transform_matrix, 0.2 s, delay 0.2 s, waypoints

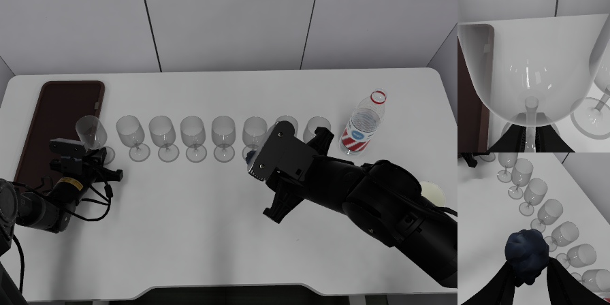R 261 -62 327, 54 42 -73, 79 -56 26, 24. L 430 307 51, 87 -17 -47, -19 -98 0, 7. Camera -4 1 866, 47 0 -88, 0 -100 0
right matrix: 0.294 0.790 0.538 0.261 0.716 -0.555 0.423 -0.062 0.633 0.261 -0.729 0.327; gripper: 0.024
left matrix: 0.464 -0.189 0.866 0.430 -0.088 -0.982 -0.167 0.307 0.882 0.001 -0.472 0.051; gripper: 0.007

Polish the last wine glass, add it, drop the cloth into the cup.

right matrix: 0.296 0.787 0.542 0.262 0.715 -0.558 0.420 -0.061 0.633 0.263 -0.728 0.326; gripper: 0.000
left matrix: 0.430 -0.155 0.890 0.449 -0.058 -0.988 -0.144 0.301 0.901 0.011 -0.433 0.027; gripper: 0.000
